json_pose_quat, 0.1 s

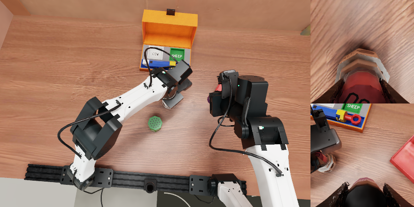R 298 -201 221, 62 16 -77, 25 -97 0, 37. L 337 -59 61, 15 -17 -97, -73 -68 0, 36. Camera 56 -8 814, 32 2 -95, 7 -100 1
{"right": {"position": [0.298, -0.201, 0.221], "rotation": [0.043, -0.933, -0.116, -0.337], "gripper": 0.037}, "left": {"position": [0.337, -0.059, 0.061], "rotation": [0.047, 0.910, -0.398, 0.105], "gripper": 0.036}}

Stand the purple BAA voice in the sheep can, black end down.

{"right": {"gripper": 0.030}, "left": {"rotation": [0.047, 0.910, -0.398, 0.106], "gripper": 0.062}}
